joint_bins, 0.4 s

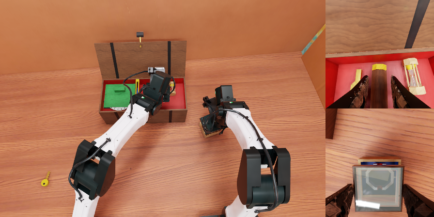R joints -3 106 70 -45 -5 -17, 371 -259 64, 19 7 -98, 24 -97 -2, 64. L joints -35 132 110 -25 -18 -19, 531 -50 133, 72 -12 -68, -15 -99 2, 35. Camera 62 -36 909, 43 -3 -90, -9 -100 -1

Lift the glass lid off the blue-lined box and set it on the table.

125 122 141 111 128 128 59 136 84 74 140 135 135 90
